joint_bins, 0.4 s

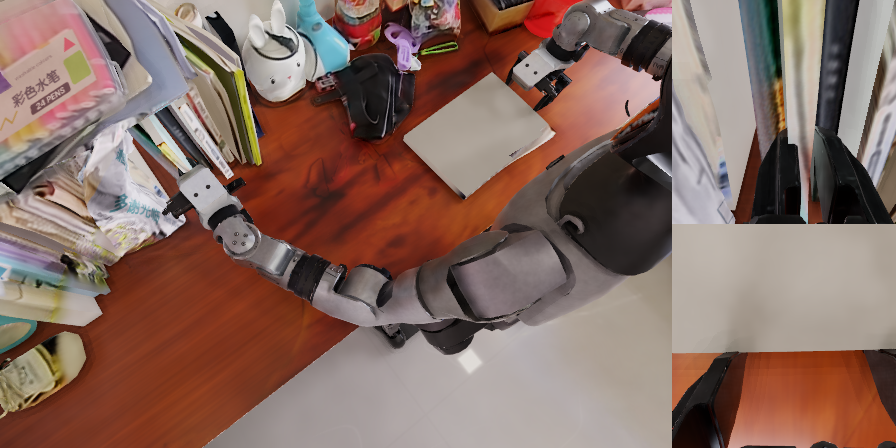R joints -19 -66 21 10 -6 0 74, 214 -268 16, -2 23 -97, 100 2 -1, 67. L joints -28 35 22 35 -21 -1 -25, 405 339 124, 100 2 -7, 2 -100 -1, 10. Camera 34 315 701, 25 -18 -95, -59 -81 0

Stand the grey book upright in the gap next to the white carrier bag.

120 127 140 132 138 122 125 207 121 128 126 139 130 123 127 0
